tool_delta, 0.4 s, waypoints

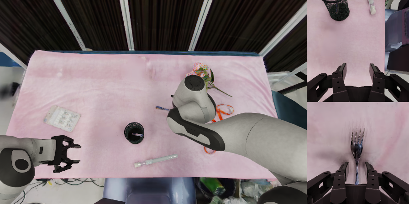R 111 847 275, -8 100 2, -24 0 -97, 32. L -321 728 48, 41 91 3, 8 0 -100, 46. Camera 867, 0 93 36, 100 1 0

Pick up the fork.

R500501497500500500468 L500501500500500500499
